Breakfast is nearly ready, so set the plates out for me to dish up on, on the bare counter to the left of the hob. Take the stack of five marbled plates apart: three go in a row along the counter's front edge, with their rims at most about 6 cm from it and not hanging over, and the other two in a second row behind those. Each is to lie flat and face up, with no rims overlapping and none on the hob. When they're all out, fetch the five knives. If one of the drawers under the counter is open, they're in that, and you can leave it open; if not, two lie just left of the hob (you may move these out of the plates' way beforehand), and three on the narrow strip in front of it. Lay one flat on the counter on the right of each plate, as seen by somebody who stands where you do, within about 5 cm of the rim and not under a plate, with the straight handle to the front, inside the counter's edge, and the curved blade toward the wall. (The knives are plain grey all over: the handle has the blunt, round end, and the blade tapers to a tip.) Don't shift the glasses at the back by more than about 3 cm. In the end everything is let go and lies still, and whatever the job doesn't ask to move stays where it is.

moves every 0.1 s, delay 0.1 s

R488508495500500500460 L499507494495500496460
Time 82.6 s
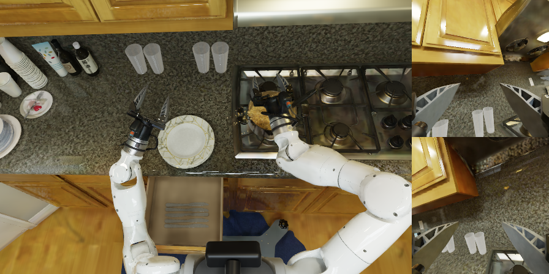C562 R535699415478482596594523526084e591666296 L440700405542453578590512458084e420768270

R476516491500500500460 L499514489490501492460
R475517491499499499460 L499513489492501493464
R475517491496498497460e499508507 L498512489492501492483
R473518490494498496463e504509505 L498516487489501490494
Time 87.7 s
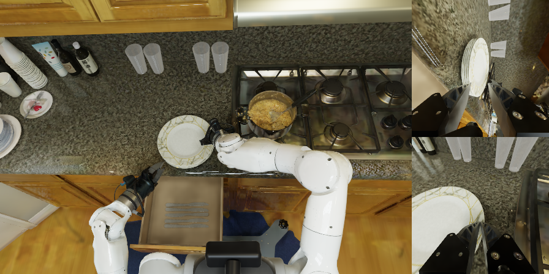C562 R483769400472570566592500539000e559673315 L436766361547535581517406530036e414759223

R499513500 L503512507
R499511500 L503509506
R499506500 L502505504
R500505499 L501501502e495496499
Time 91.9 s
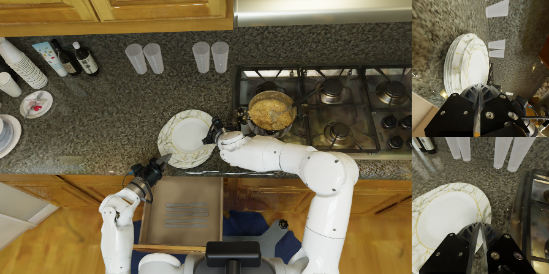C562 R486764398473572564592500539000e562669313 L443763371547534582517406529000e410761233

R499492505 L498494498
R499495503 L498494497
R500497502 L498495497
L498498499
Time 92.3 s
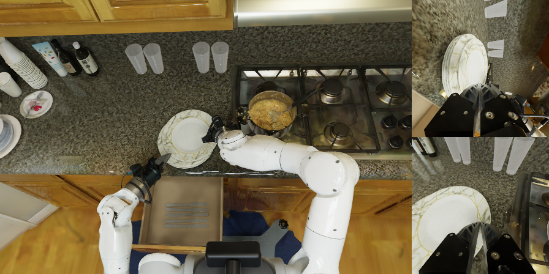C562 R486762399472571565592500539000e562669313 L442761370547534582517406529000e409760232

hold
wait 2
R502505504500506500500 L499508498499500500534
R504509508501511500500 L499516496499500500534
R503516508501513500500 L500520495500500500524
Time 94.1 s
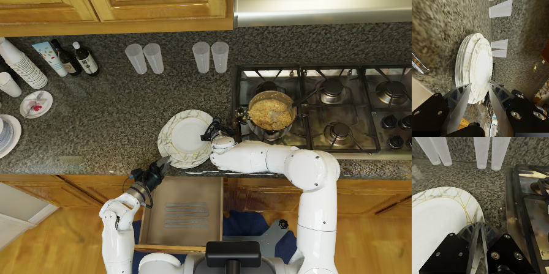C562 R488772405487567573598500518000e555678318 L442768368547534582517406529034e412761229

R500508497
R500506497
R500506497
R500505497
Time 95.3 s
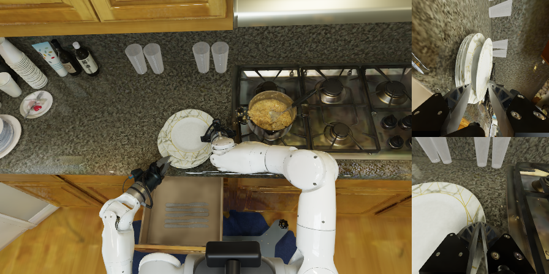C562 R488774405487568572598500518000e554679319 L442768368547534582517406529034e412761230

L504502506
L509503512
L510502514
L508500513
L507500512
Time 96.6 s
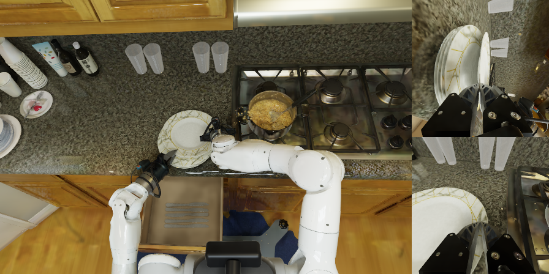C562 R486766401480570568596500528000e558674316 L448769378547534581517406530003e411764239

R498481493499486500500 L500492501
R499488496500492500500 L499488500
R502493501 L498484499
R500496501 L497485498
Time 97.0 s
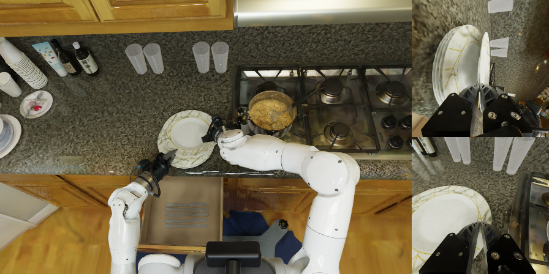C562 R485762399472571565592500539000e564670313 L448767378547535581518406530003e411763239

R501496502 L498490499
R501496502 L499492499
R501496502 L499491499
R500497502 L498489499
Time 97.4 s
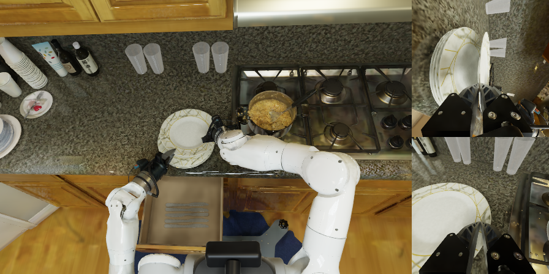C562 R486762399472571565592500539000e564670313 L447764377547535581518406530003e410763239

R500498501 L498490499
L499491499
L499493499
L499496500
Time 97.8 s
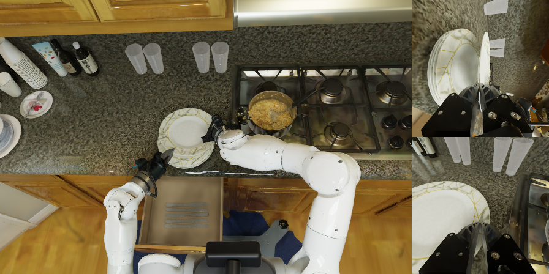C562 R486761399473571565592500539000e564670313 L447761376547535581518406530003e409762239

L500497501
L500497501
L500497501
L500497501
L500497501
L500498501
hold
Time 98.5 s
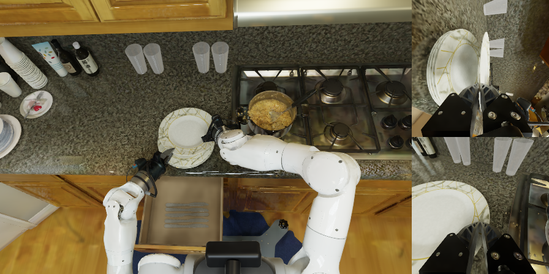C562 R486761399473571565592500539000e564670313 L447761376547534581517406530003e408762240

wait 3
L488500508
L476500517
L473500518
L473499518
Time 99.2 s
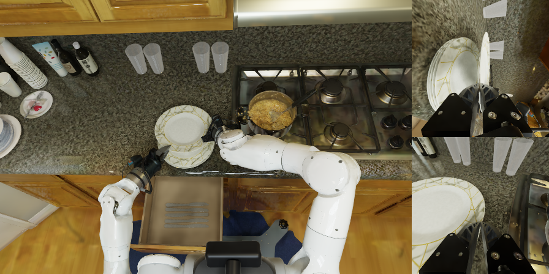C562 R486761399473571565592500539000e564670313 L440760381547534582517406529003e406760244

L472500520
L469501522
L479501515
L478501515499497500498
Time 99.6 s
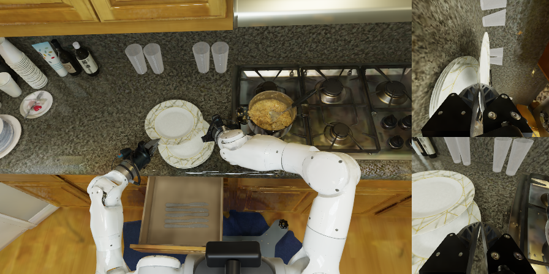C562 R486761399473571565592500539000e564670313 L429760389546534582517406529003e402757251

L475501518499496500498
L470500521500494500498
L481500514500496500498
L481501514500493500498
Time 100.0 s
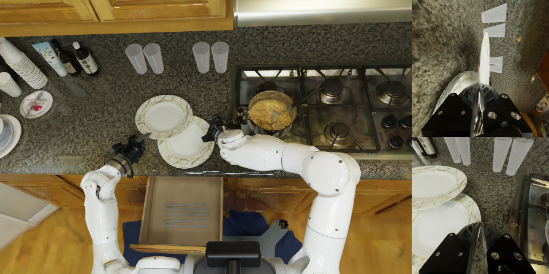C562 R486761399473571565592500539000e564670313 L419760396541534584515406531003e401756256

L474502518500489500498
L472501520500487500498
L473501520500487500498
L473501521500487499498
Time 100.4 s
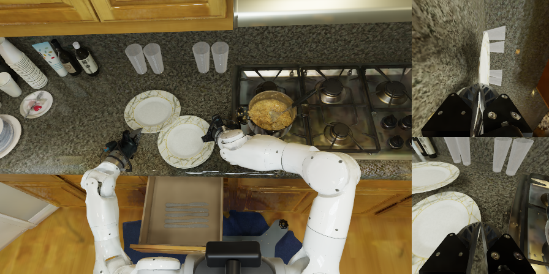C562 R486761399473571565592500539000e564670313 L407761403525535590510406533003e402757259

L473502521499488499498
L474502521500488500498
L473503522500488501498
L475504522499488500498
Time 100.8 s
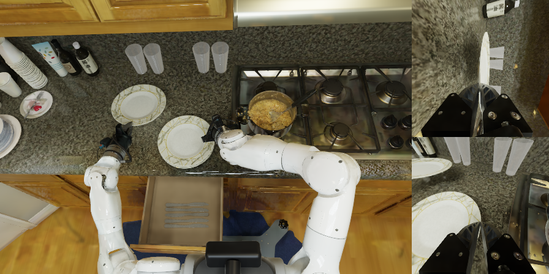C562 R486761399473571565592500539000e564670313 L395762412508535593503406535003e404758266

L474503522500490500498
L475504523500492500498
L473506523499491500498
L482504516500494500498
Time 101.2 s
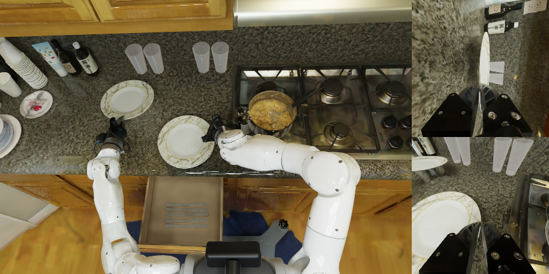C562 R486761399473571565592500539000e564670313 L383764421494536593498407536003e406757274

L483504516500495500498
L477507521499492500498
L473506524500491500498
L483504517500495500498
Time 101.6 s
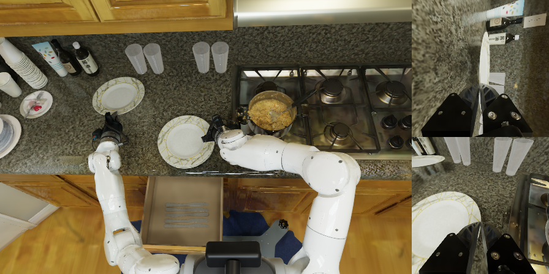C562 R486761399473571565592500539000e564670313 L374765429484535592494406535003e408754282

L482506516499494500498
L478506520500493500498
L480505520500493500498
L482505516499494500498
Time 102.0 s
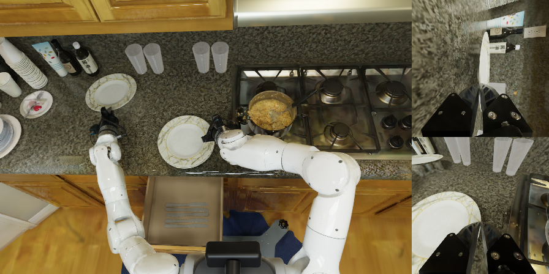C562 R486761399473571565592500539000e564670313 L365768436475535590491406534003e410750290

L492503509
L496507505
L496512504500499500498
L497513503
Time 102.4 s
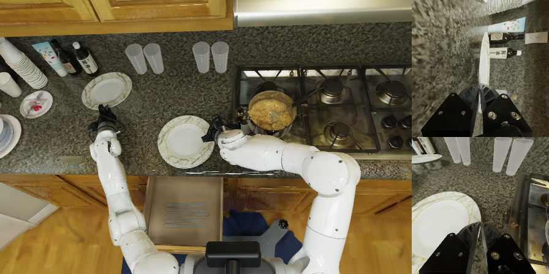C562 R486761399473571565592500539000e564670313 L362770439473536589489407534003e412747295

L498510503500499501498
L499507503
L500505502
L500505501
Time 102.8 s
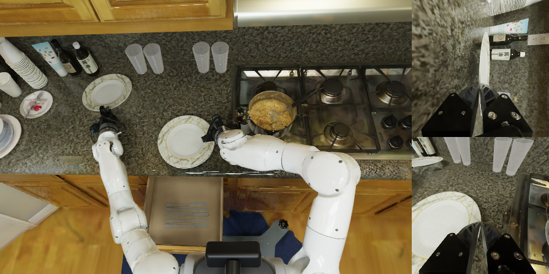C562 R486761399473571565592500539000e564670313 L361774440472536589489407534003e413747296

L501506501
L502508500
L502506500
L501504500499500500540
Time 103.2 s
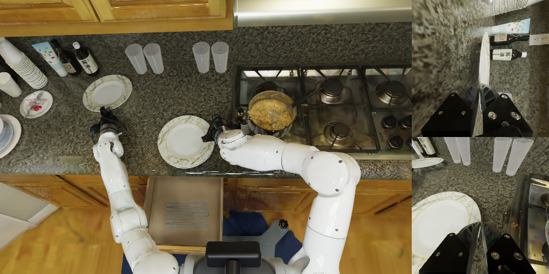C562 R486761399473571565592500539000e564670313 L361775440471535589489406533003e413746297

L502503500499500500540
L502502500499500500540
L502503499499500500536
L501503499499500500523
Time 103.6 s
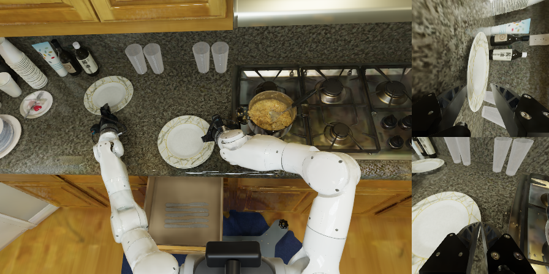C562 R486761399473571565592500539000e564670313 L361775440471535589489406533059e413746297

L501504500499500500510
L500503500
hold
hold
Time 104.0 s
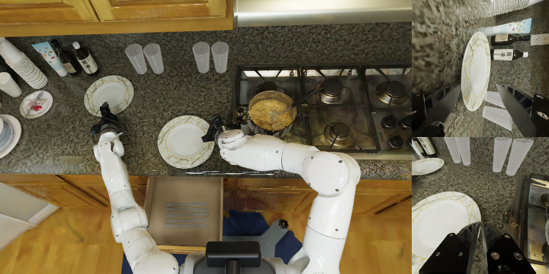C562 R486761399473571565592500539000e564670313 L361776440471536589489407534068e413748295

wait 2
L504500487
L508499475
L508491470
L509481471
L505484483
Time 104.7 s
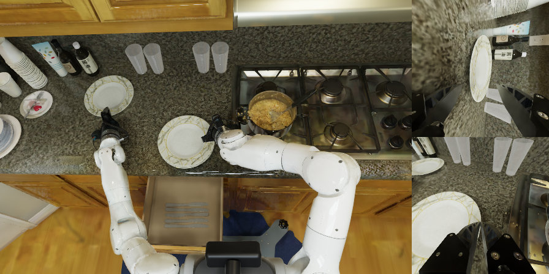C562 R486761399473571565592500539000e564670313 L365773429471537588488407535069e411754286

L512492484501503501466
L520496477500504500466
L522495473500505500479
L523496473501505500495
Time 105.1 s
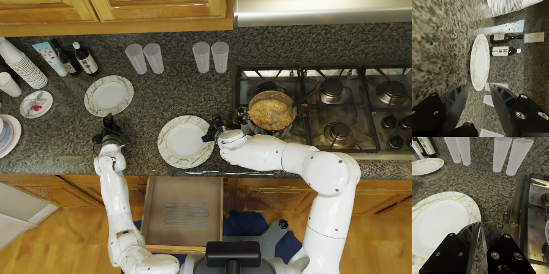C562 R486761399473571565592500539000e564670313 L371770423475536590490407535038e409758277

L523498473501505500500
L524500472500505500500
L514499483500503500500
L515499483500504500500
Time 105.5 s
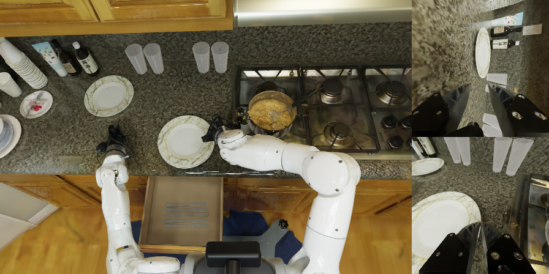C562 R486761399473571565592500539000e564670313 L380769412482536592493407535035e409762264

L522499477500505500500
L525500473500505500500
L515500484500503500500
L515500484500507500500
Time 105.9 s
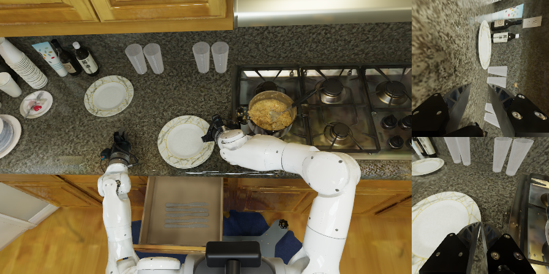C562 R486761399473571565592500539000e564670313 L388769405487536593495407535035e409763256

L522500477501512500500
L517500477500511500500
L517500478500511500500
L521498476501513500500e500498479
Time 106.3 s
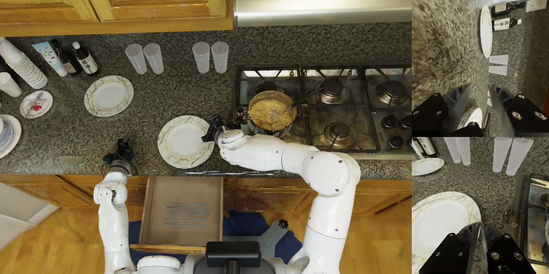C562 R486761399473571565592500539000e564670313 L398768396504535594501406535035e408762247

L517501478500510500500
L516501478500510500500
L523500475500513500500
L517500479500511500500
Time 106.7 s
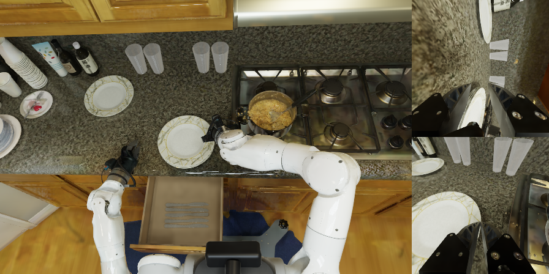C562 R486761399473571565592500539000e563670313 L408769386522535591507406534035e408761240

R496511501 L517500479500509500500
R493522502 L520500475500509500500
R492528500 L522500475500508500500
R495523500 L521500475500507500500
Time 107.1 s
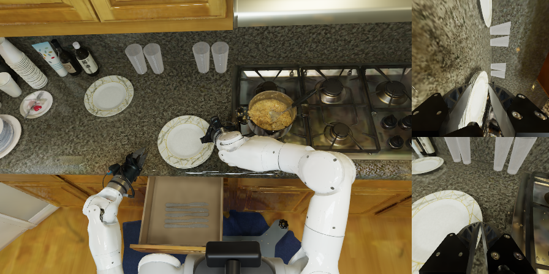C562 R483767400472570566592500539000e561673315 L416769377533535588512406532035e408759233

R497519500 L523500473500506500500
R498519500 L523501472500506500500
R499512499 L514500483500504500500
R499508499 L513500487500504500500
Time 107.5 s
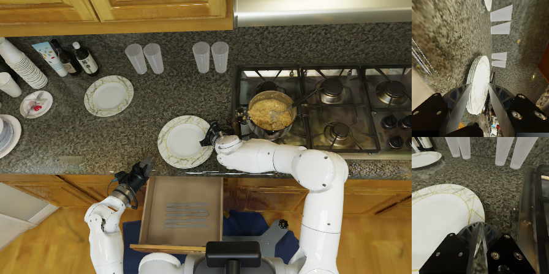C562 R483774400473570565592500539000e559677317 L425769367541535585515406531035e410758226

R499507500 L518500484501505500500
R499508499 L519501484500505500500
R499507499 L515502487500504500500
R499505500 L510500491
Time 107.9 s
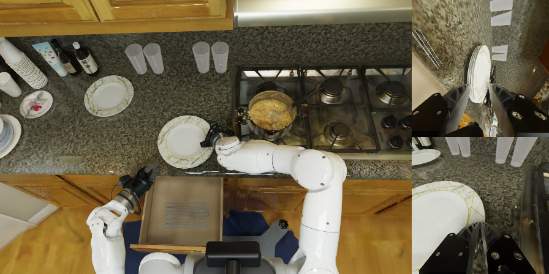C562 R483775400473570566592500539000e559678318 L432769362547534582517406530035e411758223

R499505499 L507502499e496495496
R499505499 L506503505e494495501
R499505499 L507505504
R500505499 L506504504
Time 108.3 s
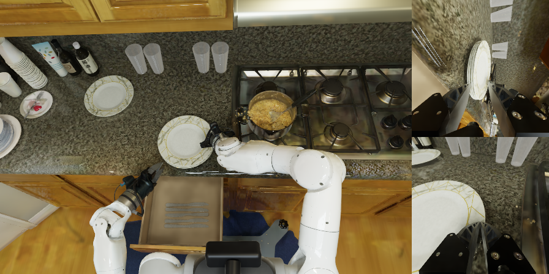C562 R483776401473570566592500539000e559678318 L435770362547534581517406530035e411757222

R500506499 L505502505
R500506498 L505502505
R500506498 L505502505
R499506498 L504502503
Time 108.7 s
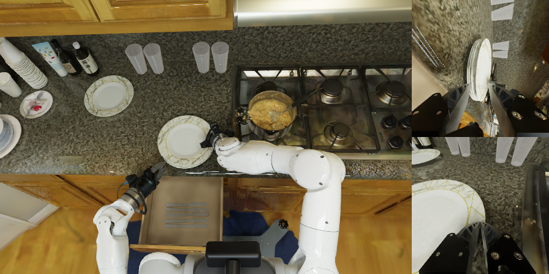C562 R483777401473570566592500539000e558679318 L437771364547534581518406530035e411758223

R499505498 L502500501
R500505497 L500500501
R500505497
R500505497
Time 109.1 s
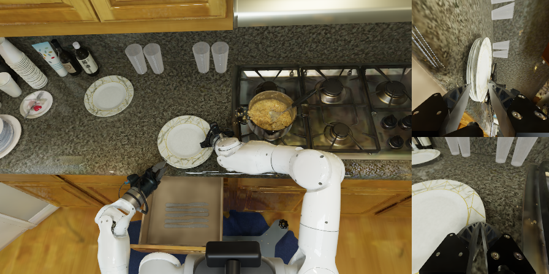C562 R483777401472570566592500539000e558679318 L437772364547534581517406530035e411758224

R500505497
R500503498
R500502499
R500502499
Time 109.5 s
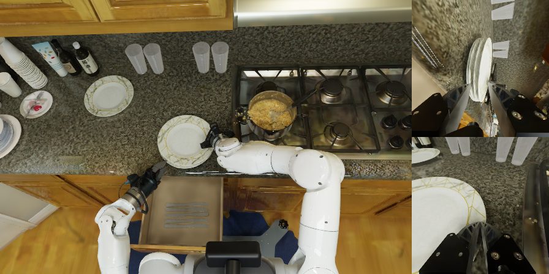C562 R483777401472570566592500539000e558679318 L437772364547534581517406530035e411758224

R500502499
hold
hold
hold
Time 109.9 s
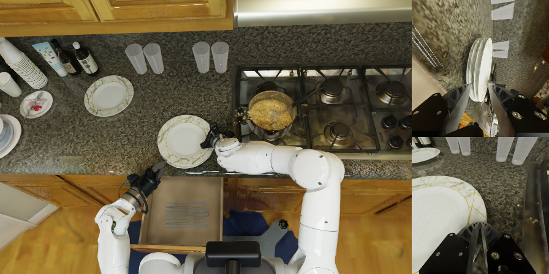C562 R483778400472570566592500539000e558679318 L437772364547534582517406530035e411758224

L504497504
L508494509
L510494510
L509497510
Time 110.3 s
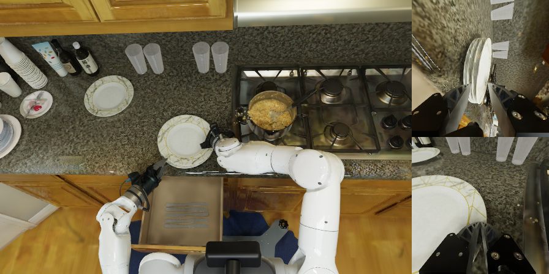C562 R483778400472570566592500539000e558679318 L439770367546534582517406530035e411758226

L508499510
L507500510
L507500510
L507500510
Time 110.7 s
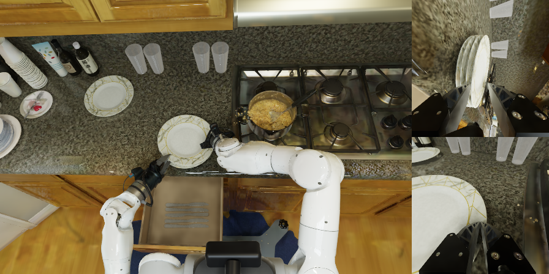C562 R483778400473570566592500539000e558679318 L442770372547534582517406529035e409759230

R501486500 L505500506500501500466
R502472500 L502501501500501500466
R504461504 L501500500500501500480
R506462506 L501498500
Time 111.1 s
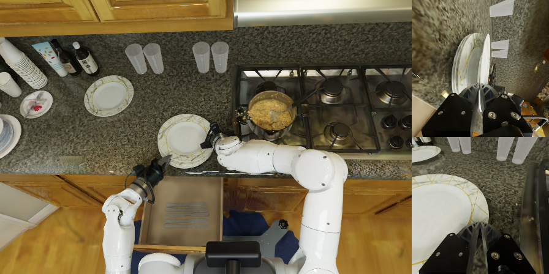C562 R484772399473572564592500540000e560676317 L443771373547534581517406530003e409760233

R506467506 L501497500
R504476506 L501497500
R502484506 L501497500
R500489505 L501497500
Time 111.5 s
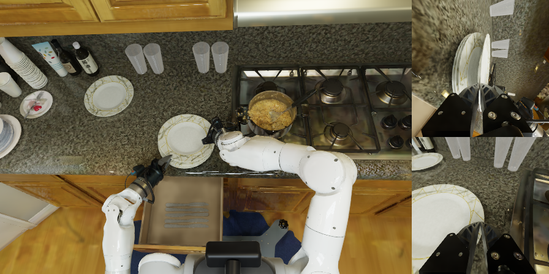C562 R486766399473572564592500539000e563672314 L443770373547534581517406530003e409760233

R499490505 L499493498
R499490505 L498490497
R500490505 L497490497
R500490505 L498495498
